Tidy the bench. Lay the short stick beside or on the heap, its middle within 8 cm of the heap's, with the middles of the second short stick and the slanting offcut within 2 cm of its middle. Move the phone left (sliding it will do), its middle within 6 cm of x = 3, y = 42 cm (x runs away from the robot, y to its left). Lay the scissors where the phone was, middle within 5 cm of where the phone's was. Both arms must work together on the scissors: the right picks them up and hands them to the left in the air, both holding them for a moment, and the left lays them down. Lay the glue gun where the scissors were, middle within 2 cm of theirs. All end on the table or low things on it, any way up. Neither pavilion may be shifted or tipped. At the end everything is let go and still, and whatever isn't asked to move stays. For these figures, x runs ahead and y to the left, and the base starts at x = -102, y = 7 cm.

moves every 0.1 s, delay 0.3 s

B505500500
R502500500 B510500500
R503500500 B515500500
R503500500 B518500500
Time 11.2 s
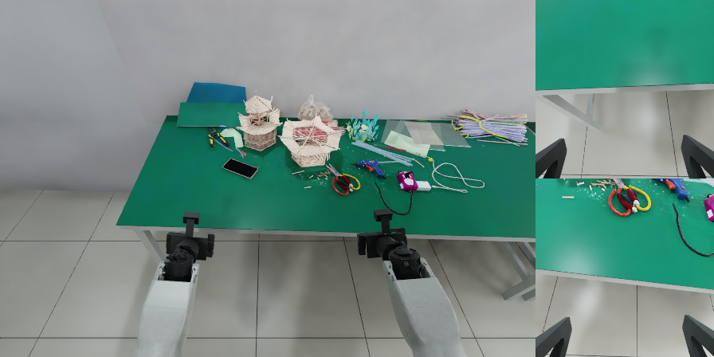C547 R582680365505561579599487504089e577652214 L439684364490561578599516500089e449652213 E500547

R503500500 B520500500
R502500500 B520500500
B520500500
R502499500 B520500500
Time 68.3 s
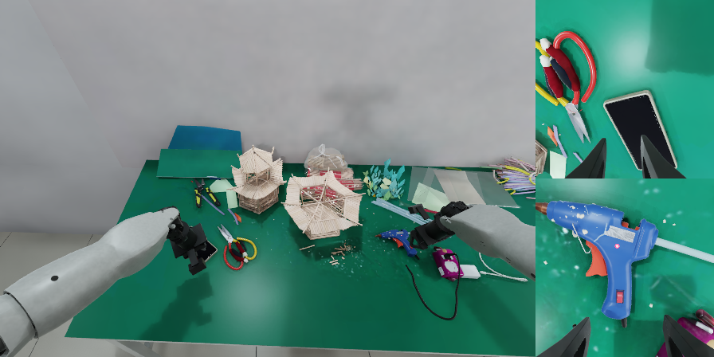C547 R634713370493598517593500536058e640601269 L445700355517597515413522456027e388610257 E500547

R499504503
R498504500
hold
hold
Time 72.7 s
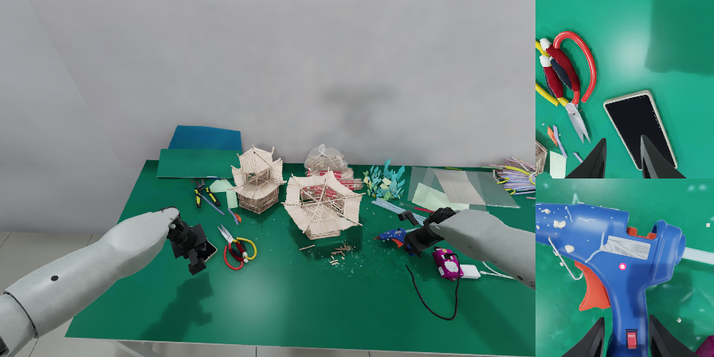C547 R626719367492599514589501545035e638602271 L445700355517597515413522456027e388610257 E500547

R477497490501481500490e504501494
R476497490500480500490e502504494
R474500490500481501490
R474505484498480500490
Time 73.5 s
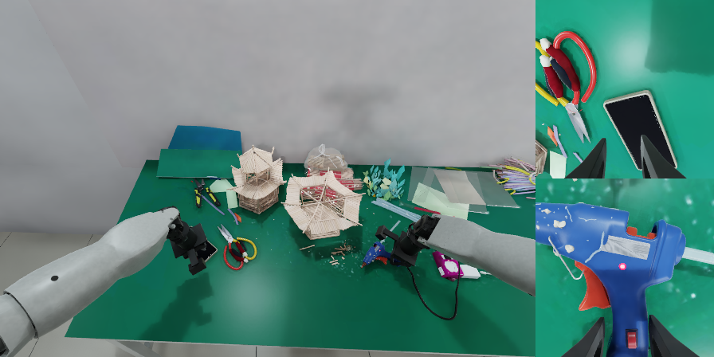C547 R609719356487599506552502585035e641600270 L445700355517597515413522456027e388610257 E500547

R468508491498480500490
R469505497500480500490
R478513499500487501490e484516503
R487517503500493501490e482521499
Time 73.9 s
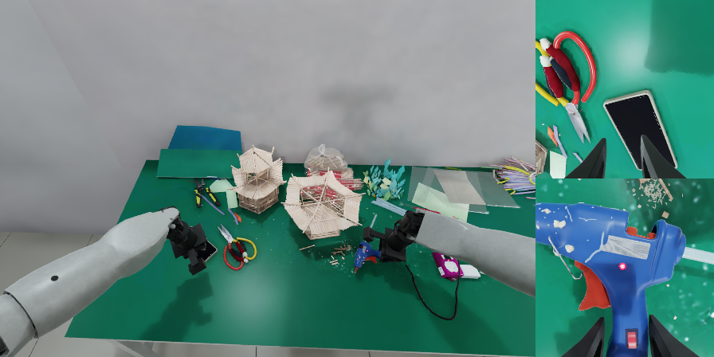C547 R598717358484599504527500596035e637602272 L445700355517597515413522456027e388610257 E500547

R497520499
R500521489
R501512491498500499518
R501504496500500499518
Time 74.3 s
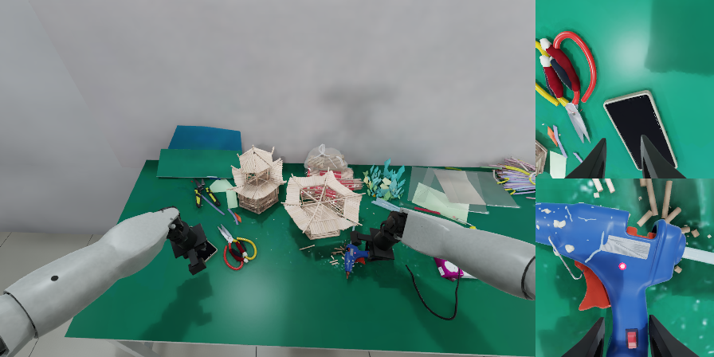C547 R589720361482598503511499599035e632606274 L445700355517597515413522456027e388610257 E500547

R500500499500500500516
hold
R501488498
R502476497e515491492
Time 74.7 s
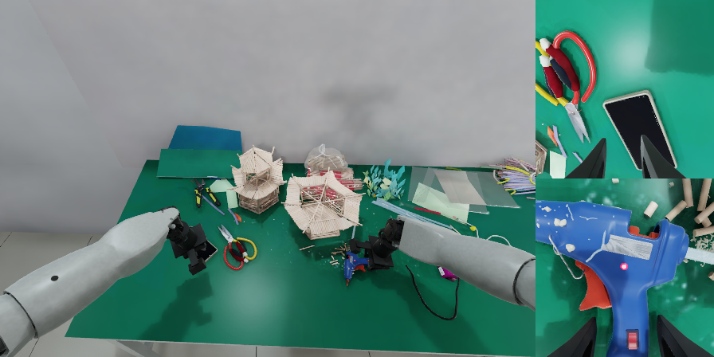C547 R589726357483599501510501600050e630608274 L445700355517597515413522456027e388610257 E500547

R514466490e529484483
R527465482
R538470469
R541471468
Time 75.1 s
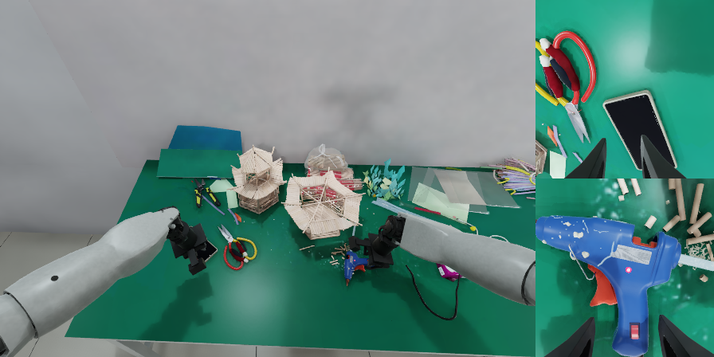C547 R588719356482598501509501600051e634606272 L445700355517597515413522456027e388610257 E500547

R536477470
R529481475
R517491485
R505497492
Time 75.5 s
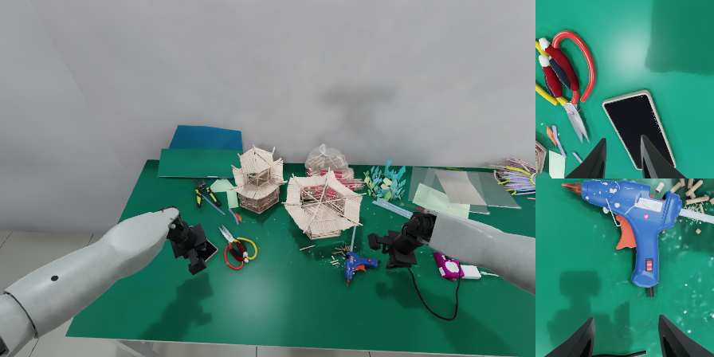C547 R600706348482598502510500600051e648597263 L445700355517597515413522456027e388610257 E500547

R498501497
R497501498
R499502498
R500502497
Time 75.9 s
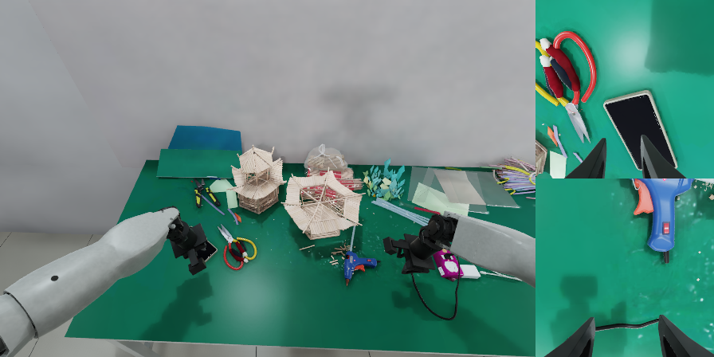C547 R606702344483599502511500599051e654593258 L445700355517597515413522456027e388610257 E500547

hold
hold
hold
hold
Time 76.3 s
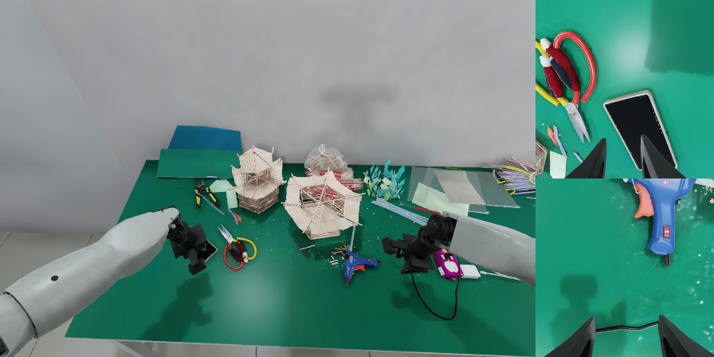C547 R605702344483598502510500599051e653593258 L445700355517597515413522456027e388610257 E500547

hold
hold
hold
hold
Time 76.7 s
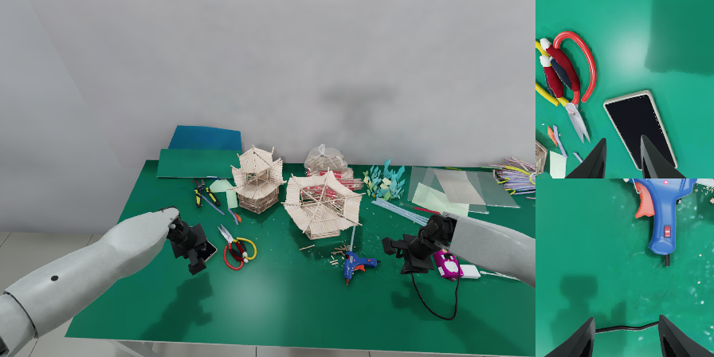C547 R605702344483598502510500599051e653593258 L445700355517597515413522456027e388610257 E500547

hold
hold
hold
hold
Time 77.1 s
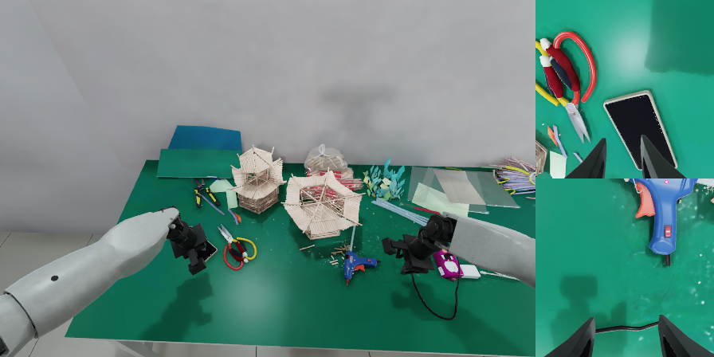C547 R605702343483598502510500599051e653593258 L445700355517597515413522456027e388610257 E500547

done
